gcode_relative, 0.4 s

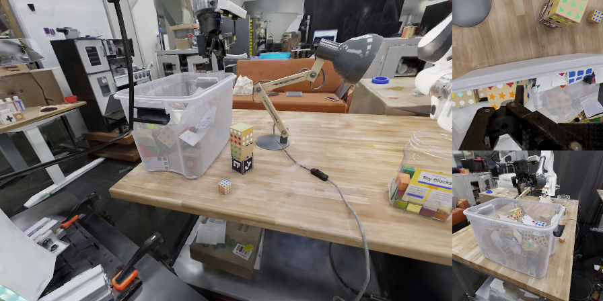R 656 35 329, -10 -15 -98, -98 -15 12, 82. Camera 69 -414 425, 71 51 -49, 56 -83 -5

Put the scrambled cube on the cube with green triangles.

G91 G1 X29.1 Y26.0 Z-6.2 A0.6 B2.9 C5.4 S82.2
